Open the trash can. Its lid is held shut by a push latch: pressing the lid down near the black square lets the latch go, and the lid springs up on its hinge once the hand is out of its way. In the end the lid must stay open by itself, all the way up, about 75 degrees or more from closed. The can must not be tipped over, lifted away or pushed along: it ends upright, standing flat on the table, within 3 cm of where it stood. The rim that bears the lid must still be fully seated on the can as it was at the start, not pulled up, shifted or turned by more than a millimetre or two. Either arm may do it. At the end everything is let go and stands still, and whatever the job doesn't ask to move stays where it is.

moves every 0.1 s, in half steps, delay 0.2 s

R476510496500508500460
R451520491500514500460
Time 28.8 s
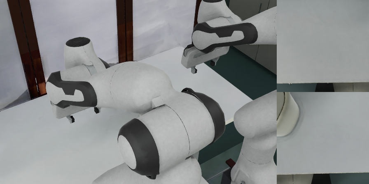C540 R563718549500600501586499552078e622632450 L457717481497600501585502552078e518633381

R433530488500516500460
R433530490500518500460
R443524493500516500482
R441524492498516500500
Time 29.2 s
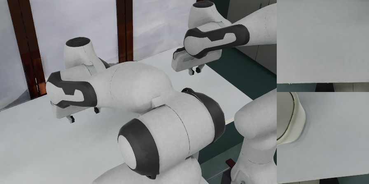C540 R553722547500600501590500543009e619630454 L457717481497600501585502552078e518633381

R437526490498518500500
R439526492500516500500
R443524491500514500500
R451520493500514500500
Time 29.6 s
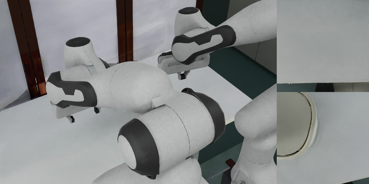C540 R539728545500600500596500530000e611627462 L457717481497600501585502552078e518633381

R455516494500512500500
R463514496500510500500
R476510496500506500500
R480508496500504500500
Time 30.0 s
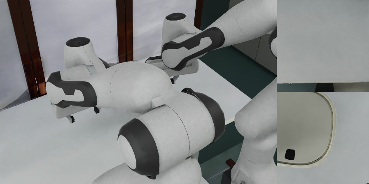C540 R532732543500600501598500522000e606626467 L457717481497600501585502552078e518633381

R480508498500506500500
R482508498
R484508500498504500500
R486506497
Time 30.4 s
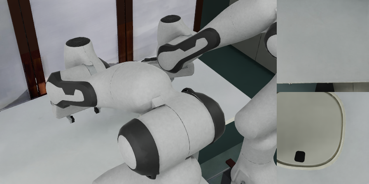C540 R528733542500600501598500518000e604626470 L457717481497600501585502552078e518633381

R484506498500504500500
R484506498
R490504499
R496502500
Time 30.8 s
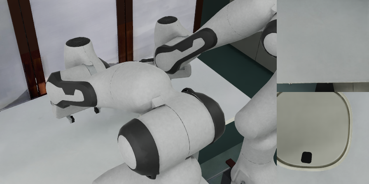C540 R525734542500600500599500515000e602626472 L457717481497600501585502552078e518633381

hold
hold
R489514511
R480526522
R473550531
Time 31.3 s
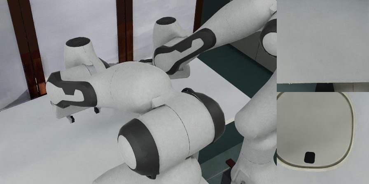C540 R524735542500600500599500515000e601626474 L457717481497600501585502552078e518633381

R475560529
R485538515
R493540507
R496550504
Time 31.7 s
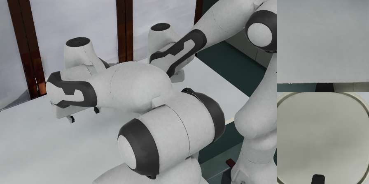C540 R520745547500600500599500515000e594627484 L457717481497600501585502552078e518633381

R494562505
R495544507
R499518506
R500512500
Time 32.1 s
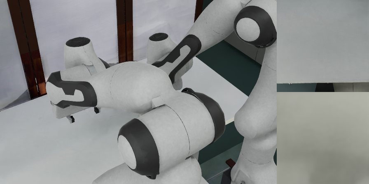C540 R519756548500600500599500515000e588629492 L457717481497600501585502552078e518633381

R500518500
R498514502
R500510502
R500508500
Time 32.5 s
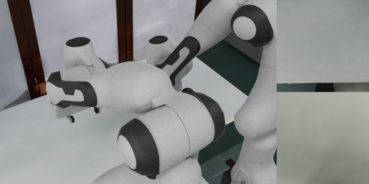C540 R519758548500600500599500515000e587629494 L457717481497600501585502552078e518633381

R500508500
R500488500
R500468500
R502434496
R503412488
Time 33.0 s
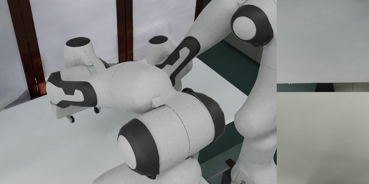C540 R519756548500600500599500515000e588629492 L457717481497600501585502552078e518633381

R502398484498500500540
R500392484498500500540
R501394490498500500540
R501398490498500500540
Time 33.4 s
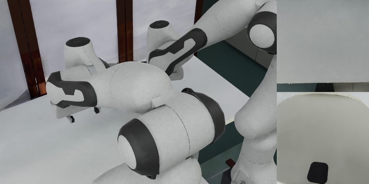C540 R519738546500600501599500515020e596626480 L457717481497600501585502552078e518633381

R501420494498500500531
R502436496500500500517
R500470498
R500492498
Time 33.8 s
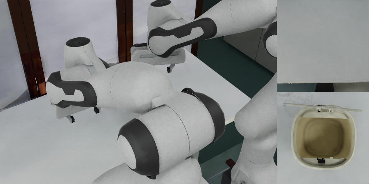C540 R519718545500600501599500514077e603626470 L457717481497600501585502552078e518633381

R500504500
hold
hold
hold
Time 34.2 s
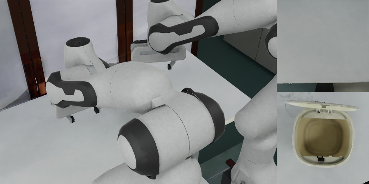C540 R519716545500600501599500514077e604626468 L457717481497600501585502552078e518633381

hold
hold
hold
hold
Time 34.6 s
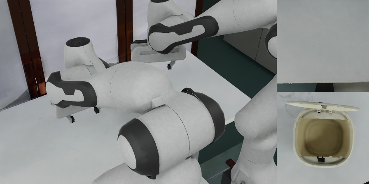C540 R519716545500600501599500514077e604626469 L457717481497600501585502552078e518633381

hold
hold
hold
hold
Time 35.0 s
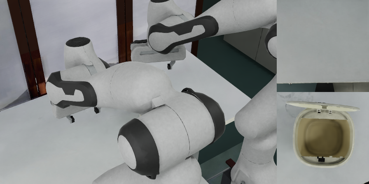C540 R519716545500600501599500514077e604626469 L457717481497600501585502552078e518633381

hold
hold
hold
hold
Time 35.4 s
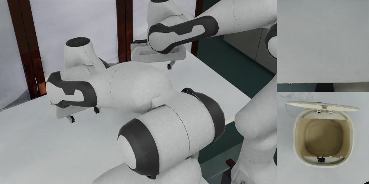C540 R519716545500600501599500514077e604626469 L457717481497600501585502552078e518633381

done
